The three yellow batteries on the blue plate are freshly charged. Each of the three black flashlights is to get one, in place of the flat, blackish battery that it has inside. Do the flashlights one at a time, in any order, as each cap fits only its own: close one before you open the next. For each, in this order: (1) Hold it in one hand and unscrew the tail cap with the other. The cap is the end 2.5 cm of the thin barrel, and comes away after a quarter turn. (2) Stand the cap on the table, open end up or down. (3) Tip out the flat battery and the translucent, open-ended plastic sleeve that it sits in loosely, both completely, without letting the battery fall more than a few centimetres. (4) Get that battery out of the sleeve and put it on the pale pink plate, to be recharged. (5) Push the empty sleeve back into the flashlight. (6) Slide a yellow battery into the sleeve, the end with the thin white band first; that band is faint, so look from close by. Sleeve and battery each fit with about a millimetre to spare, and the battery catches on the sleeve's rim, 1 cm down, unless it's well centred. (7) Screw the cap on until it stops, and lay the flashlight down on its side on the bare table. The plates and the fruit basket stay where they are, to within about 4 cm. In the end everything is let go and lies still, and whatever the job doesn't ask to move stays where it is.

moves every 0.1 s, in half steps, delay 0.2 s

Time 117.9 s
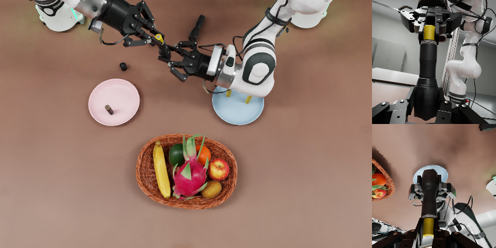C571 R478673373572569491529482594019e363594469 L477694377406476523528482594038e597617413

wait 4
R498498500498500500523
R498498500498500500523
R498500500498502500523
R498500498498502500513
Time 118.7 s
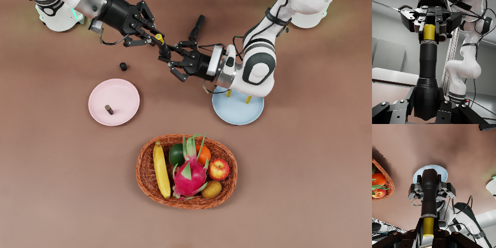C571 R479673373572569492528482594023e363594469 L477694377406476523528482594038e597617413

R496502498 L498500506
R496502498 L496498508
R496502498 L496498508
R496502498 L496498508
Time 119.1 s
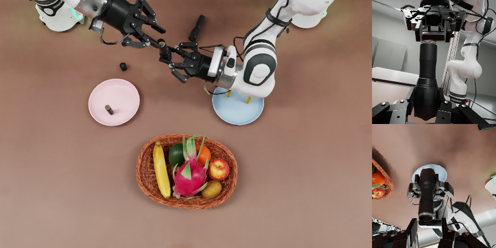C571 R479672373572569492528482594042e363594469 L477695376406476523528481594038e598617412

R496502498 L496496506
R494502498 L496496506
R494504500 L498498504
R492474496 L498498498492508506490
R490444492 L498498492486514512490
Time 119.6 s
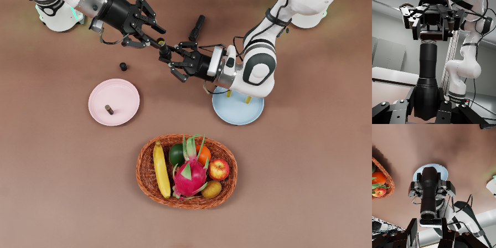C571 R479672373572569491529483594042e363594469 L477695377406476523528481594038e597618412

R488426490 L496500484484518516490
R480446502496486504514 L494506472480520522490
R468478512492472506514 L494512466476524526490
R460516520486460510513 L494516470482518522490
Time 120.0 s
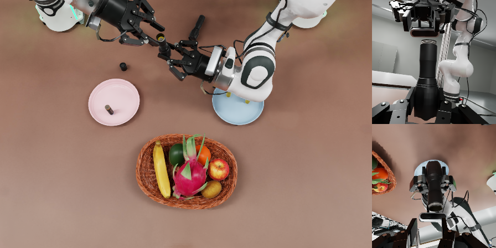C571 R479666372573567490528484595042e362594470 L477693378409474532536487592038e597620410

R456540520482452510500 L492518474488510514490
R454556520480448512500 L492516482494504508490
R456562522480448512500 L494508492494500506490
R458566522480446512500 L498502496494500504490
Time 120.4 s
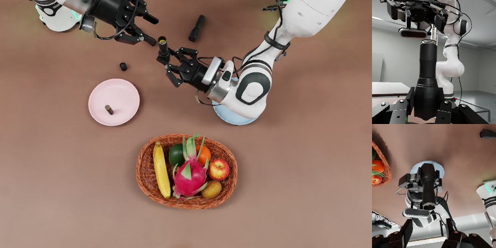C571 R475666374574567498510492599056e361594471 L476694375415469542545496589038e595628404

R460568520480446514500 L498500496494500504490
R462570518480446514500 L500502496
R464570518480446514500 L500504496
R464570518480446512500 L500506496
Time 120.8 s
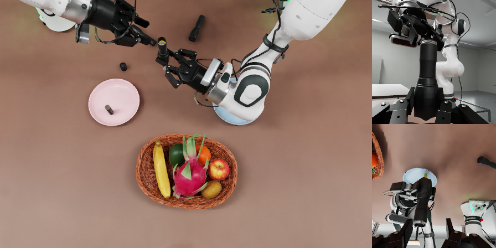C571 R469673378571570508485504599056e360594470 L476694375415468543546498589038e594629403

R462570518480446512500 L500506498
R460570518480444514500
R458568518480444514500
R460568518482444514500
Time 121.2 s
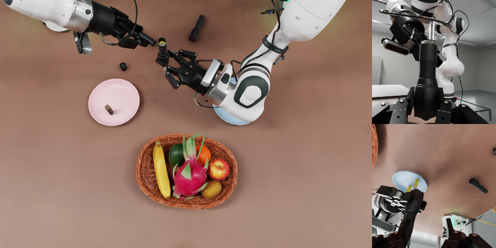C571 R465681381566573517460515590056e361594466 L476695374416468543546500589038e594630403

R460566516482446512500
R458566516482446512500
R458568516480446514500
R456568518480444514500
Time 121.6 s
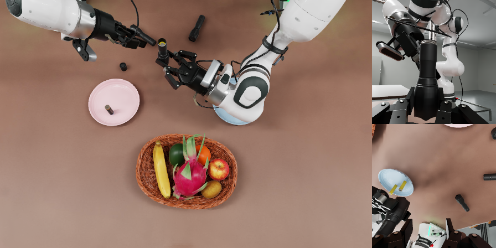C571 R460689385558577525437523574056e362594463 L476695374416468543546500589038e594630403

R456568518480444514500
R456568520480444514500
R456568520480446514500
R456568520480446514500
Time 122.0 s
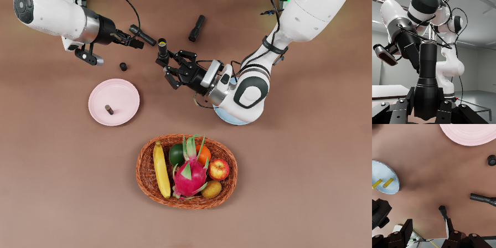C571 R455697387549582529420529552056e364594460 L476695374416468543546500589038e594630403

R456568520480446514500
R456568518478446514500
R458570516478446514500
R458570514476446514500
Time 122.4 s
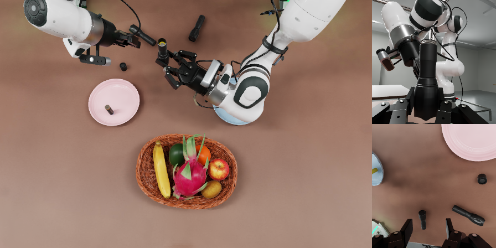C571 R450705391539587531409531526056e365594459 L476695374416468543546500589038e594630403

R458570514476444514500
R456570514476444512500
R456568514476446512500
R456568514476446512500
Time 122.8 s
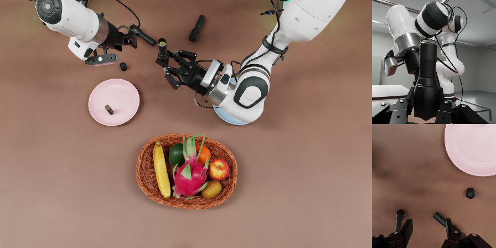C571 R445713394528591529405530497056e365594459 L476695374416468543546500589038e594630403

R456568514476446514500
R456566516476446514500
R456564516476446512500
R456564516476444512500
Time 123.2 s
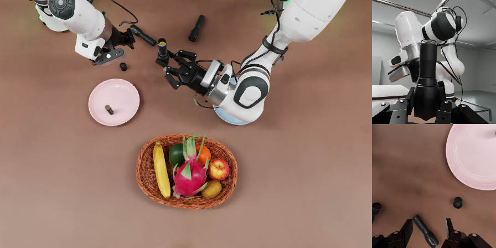C571 R441722397518595524408526469056e366594459 L476695374416468543546500589038e594630403

R456562514476444512500
R456562514476444512500 Le492494508
R458560516476446512500 Le492494508
R460562516476446510500
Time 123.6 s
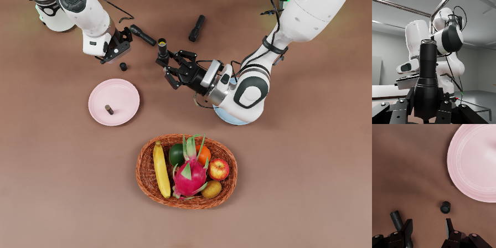C571 R436731400510598517419518444056e366594460 L476695374416468543546500589038e594630403

R464560514476446510500
R472546510482460508500 L500496496
R480542508488470508500 L500496494
R488538504492478506500 L500498494
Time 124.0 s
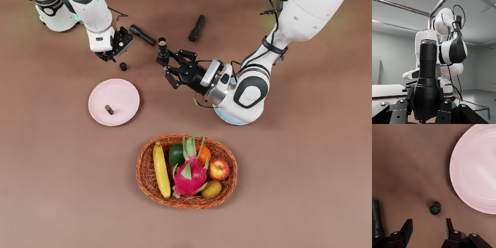C571 R431739402504600507435508424056e367594460 L476696375416469544547500589038e593630403

R492538500494482506500 L498498496
R494540500496484506500 L498498496
R494538500496486506500 L498498498
R496536500496488506500
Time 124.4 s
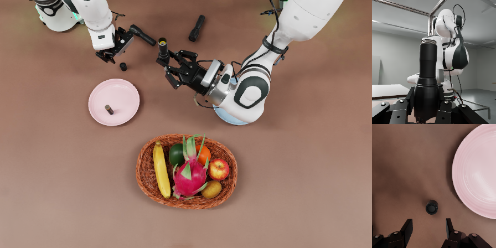C571 R429742403503600502443504418056e368594460 L476695374416469544546501589038e593630404

R496534502496488506500
R496534502498490506500
R496530502498492506500
R496524500498494506500
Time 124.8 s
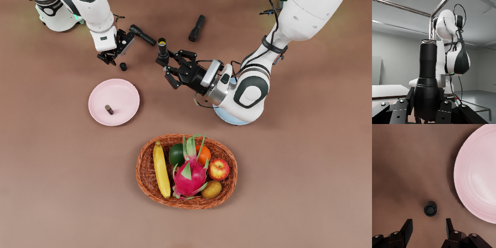C571 R429746403502600501446502416056e370595457 L476695374416468543546500589038e593630404

R496518500498494504500
R496514500
R496512500
R496512500
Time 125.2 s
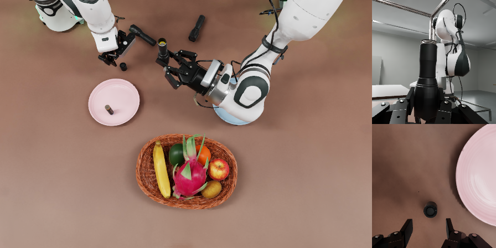C571 R429748403502600501448502415056e371595455 L476695374416468543546500589038e593630404

R496512500
R498510500
R498506498
hold
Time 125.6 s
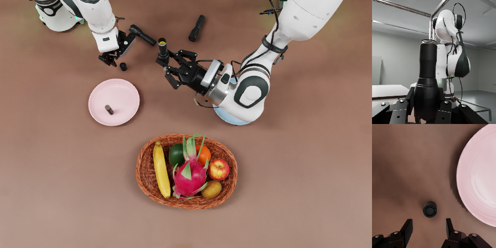C571 R428749403501600500450501414056e371595455 L476695374416468543546500589038e593630404

R500498496
R500496496
R502496496
R502496496
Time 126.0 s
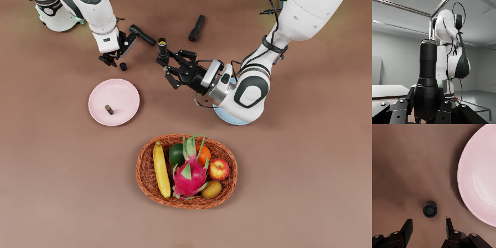C571 R428750404500600500450500414056e372596454 L476695374416468543546500589038e593630404

R502496498
R502496498
R502496498
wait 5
R506518500
R510534498
R514546498
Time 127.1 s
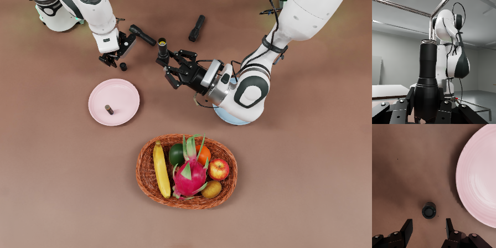C571 R428749403501600500449500414056e372596453 L476695374416468543546500589038e593630404

R516544498
R514546498
R510542496
R508540496
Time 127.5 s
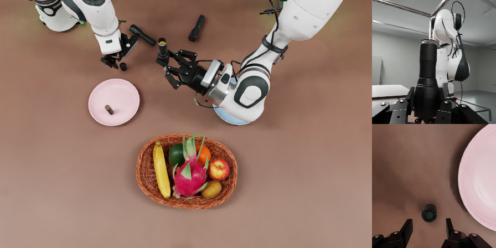C571 R429753403500600499450499414056e374597450 L476695374416468543546500589038e593630404

R506530496
R506528498
R508526498
R508528498
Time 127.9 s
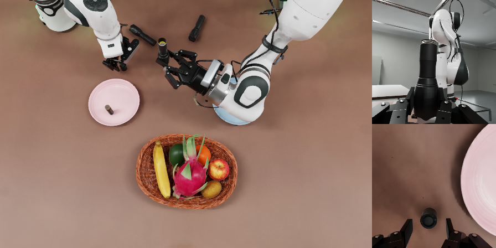C571 R429757403500600500450500414056e377598445 L476695374416468543546500589038e593630404

R508530500
R508528500
R508522502
R508516502
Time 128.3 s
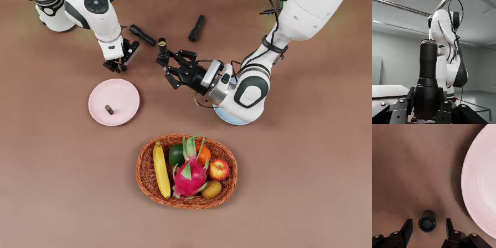C571 R429759402500600500450499414056e379599442 L476695374416468543546500589038e593630404

R508512502
R508508502
R508508502
R506508502
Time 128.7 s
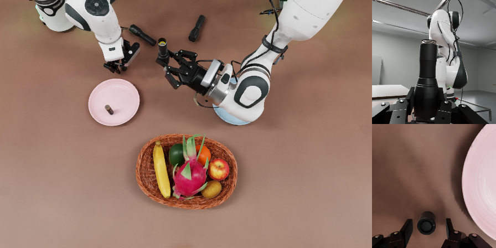C571 R429761402500600500450500414056e379600441 L476695374416468543546500589038e593630404

R506508502
R504506502
hold
hold
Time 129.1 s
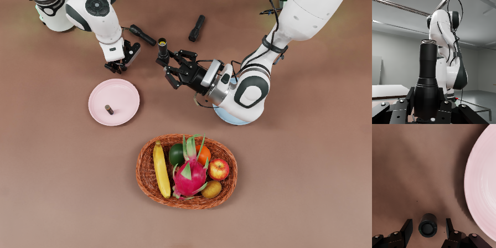C571 R430762403500600500449500414056e380600440 L476695374416468543546500589038e593630404

hold
hold
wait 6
R498496500500500500460
R498496500500500500460
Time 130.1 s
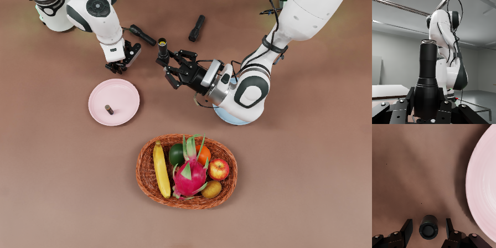C571 R430762403500600500449500414056e381601439 L476695374416468543546500589038e593630404

R498496500500500500460
R498496500500500500464
R498498500500500500473
R498498500500500500473
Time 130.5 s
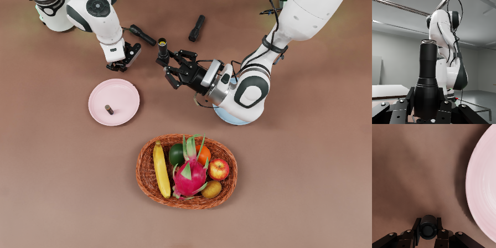C571 R430762403500600500449500414027e381601439 L476695374416468543546500589038e593630404

R498498500500500500473
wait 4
R498452500500498500490
R498406500500494500490
R498362500500484500490
R496334500498472500490
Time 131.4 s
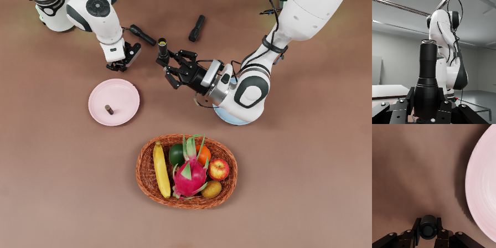C571 R430761403500600501449501414027e379600442 L476695374416468543546500589038e593630404

R496324502496466500490
R496326508498462498490
R508334508500462496490
R522342504502460496490
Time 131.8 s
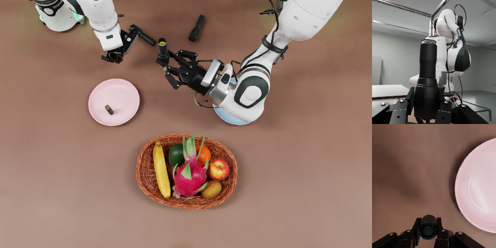C571 R430739401498600500461499408027e368595460 L476695374416468543546500589038e593630404

R550356488504460494490
R574368476506460494490
R592384462506460496490
R604394452508460498490
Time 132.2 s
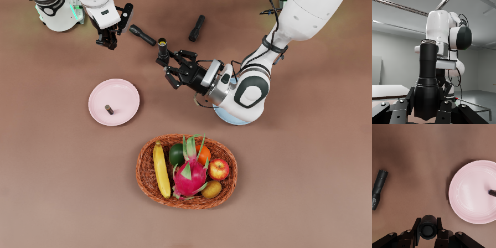C571 R431715400499600497479497402027e357595476 L476695374416468543546500589038e593630404

R608402444508458500490
R612410438508458502490
R614414430508458504490
R616416428508458504490
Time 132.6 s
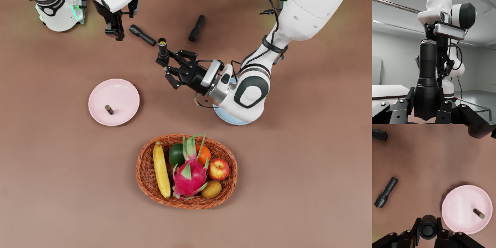C571 R444696395502600497498497400027e358595474 L476695374416468543546500589038e593630404

R618416426508456504490
R618416426506456504490
R618414426506456506490
R618414426506456506490
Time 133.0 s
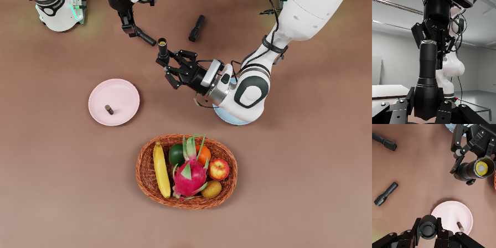C571 R457681387502600498517497402027e365594464 L476695374416468543546500589038e593630404

R600448438506466504490
R580482450506476504490
R560512462504482504490
R546524472504486504490
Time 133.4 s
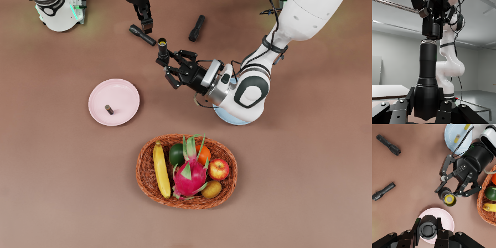C571 R470667379502600499534498406027e374596453 L476695374416468543546500589038e593630404

R538522478502486504490
R536518482502488502490
R534516482502488502490
R530514482502488502490
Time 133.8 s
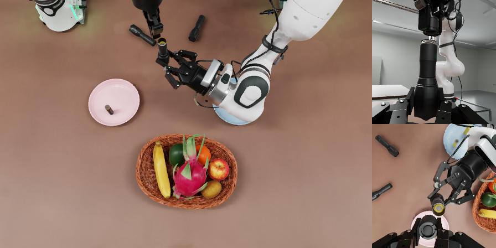C571 R475668376501600499538499408027e378598447 L476695374416468543546500589038e593630404

R526514484502490502490
R522514486502492504490
R520514488502492504490
R520514490502492504490
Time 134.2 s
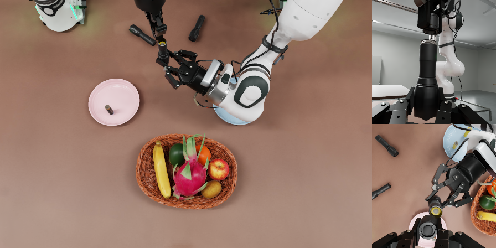C571 R476668375502600499540499408027e379598446 L476695374416468543546500589038e593630404

R520516490502494502490
R518514490502494502490
R512512492
R506506494
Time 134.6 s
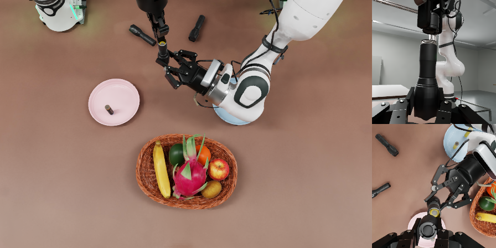C571 R478669374501600499542499409027e380599445 L476695374416468543546500589038e593630404

hold
R498496502
R496494504
R496496504
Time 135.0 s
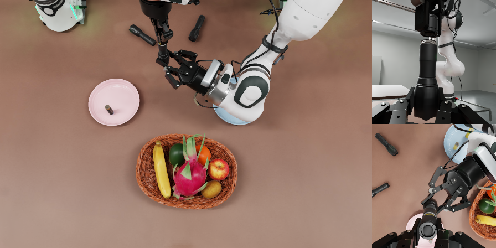C571 R480670373500600501544500410027e382600442 L476695374416468543546500589038e593630404

R494498504
R494498504
R494498504
R494498504
R494498502
R494498502
R494500502
R494502502
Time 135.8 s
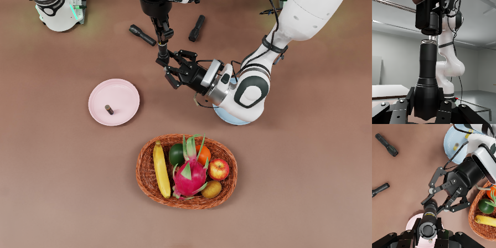C571 R480670373500600500544500410027e382600442 L476695374416468543546500589038e593630404

R496504502
R496504502
hold
hold
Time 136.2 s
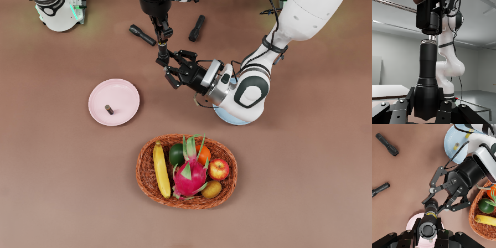C571 R479669373500600500544500410027e382600443 L476695374416468543546500589038e593630404

hold
hold
R502500496
R502500496500486498490
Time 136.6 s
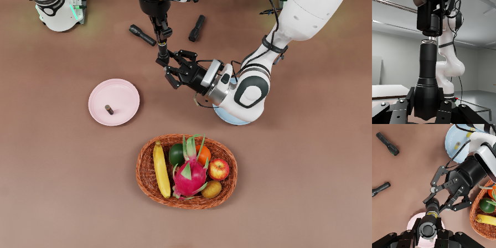C571 R479670374500600500544500410027e382600443 L476695374416468543546500589037e593630404

R502502496500470498490
R502502496500456500490
R500504496500450500490
R502504498500448500490
R502504498500446500490
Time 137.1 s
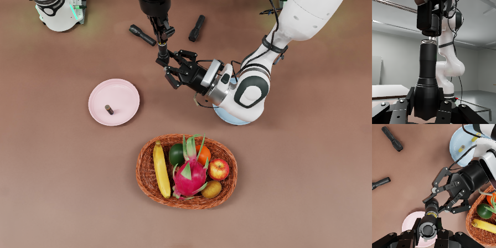C571 R479670373500600500556500417027e382600443 L476695374416468543546500589037e593630404

R502504498500446500490
R502504498500446500490
R502504498500446500490
R502504500500444498490
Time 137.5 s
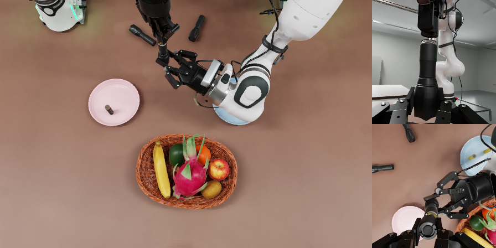C571 R479670373500600500576501435027e382600443 L476695374416468543546500589037e593630404

R502510500500460498490
R502516500500478500490
R502518502502490500490
R502518502
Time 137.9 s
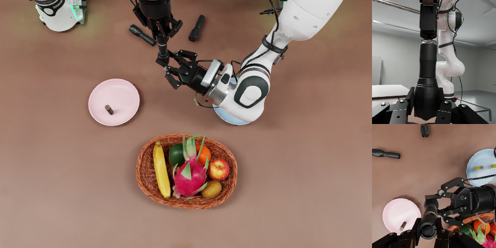C571 R479671373500600500589500455027e382600443 L476695374416468543546500589037e593630404

R504518500
R504520500
R502520500
R502516500
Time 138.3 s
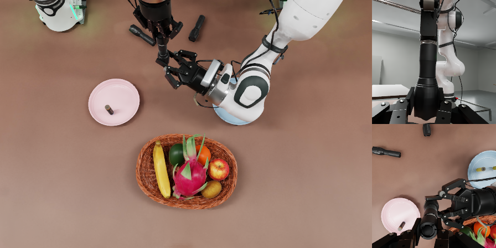C571 R479674373499600500590501457027e381600443 L476695374415468543546499589037e593630404

R502512500 L500496500
R502510500 L500494500
R502510500 L500494500
R502510500 L500494500
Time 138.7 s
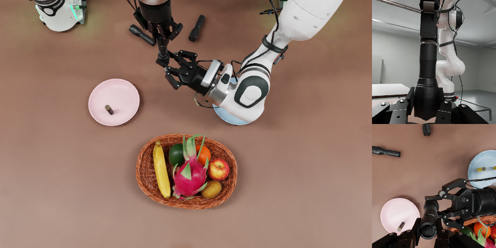C571 R479675373500600500590500457027e381600443 L476696374415469543545499589037e593630404

R502510500 L500494500
R502510500 L500494500
R502510500 L500494500
R502510502 L500494500
R502510502 L500494500
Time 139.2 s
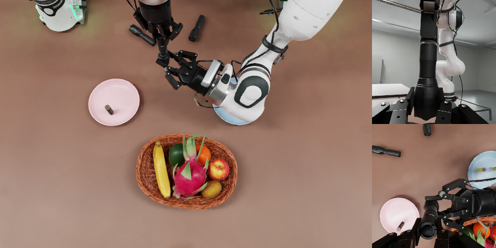C571 R479675373500600500591500458027e381600443 L476696374415469543545499589037e593630404

R502510500 L498494500
R502508500 L498492500
R502508500 L498492500
R502508500 L498492500
R502508500 L498492500
R502508500 L498492500
R502508500 L498492500
R502510500500514500490 L500494500
R502510500500526500490 L500494500
R502510502502540500490 L500496500
R502512502502546500490
R502514502502548500490
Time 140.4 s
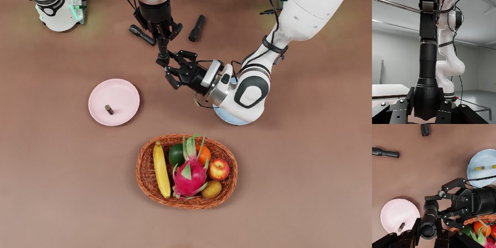C571 R479674373500600500588500453027e381600443 L476696374415469543545499589037e593630404

R502514502502550502490
R502514502502538502490
R502514502502524502490
R502514502502514502490
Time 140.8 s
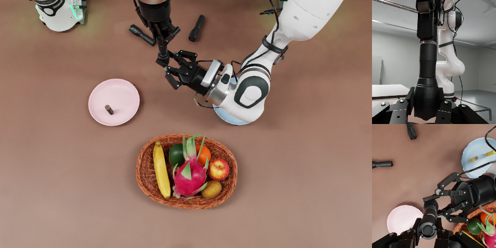C571 R479674373501600500577499436027e381600443 L476695374415468543545500589037e593630404

R502514502502510502490
R502514502502508502490
R502514502502508502490
R502514502502508502490
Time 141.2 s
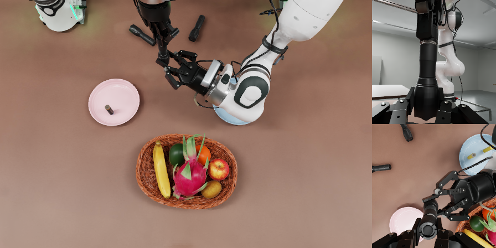C571 R479674373501600499573499432027e381600443 L476695374416468543546500589038e593630404

R502514502502508502490
R502514502502506502490
R502514502502506502490
R502514502502506502490
R502514502502506502490
R502514502502506502490
R502514502502520502490
R502514502502534502490
R502514502504544502490
R502514502504548502490
R502514502504550502490
